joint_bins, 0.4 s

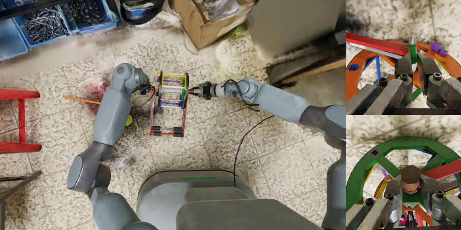R joints -3 63 -84 61 -130 -8 25, 464 11 98, 7 70 -71, -100 6 -4, 22. L joints 37 -56 3 -73 -149 -13 -74, 477 229 123, 5 -26 -96, 100 2 4, 9. Camera 293 200 1105, 5 -9 -100, -1 -100 9

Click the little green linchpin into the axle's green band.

128 128 128 128 128 128 128 86 128 128 128 129 127 129 128 54
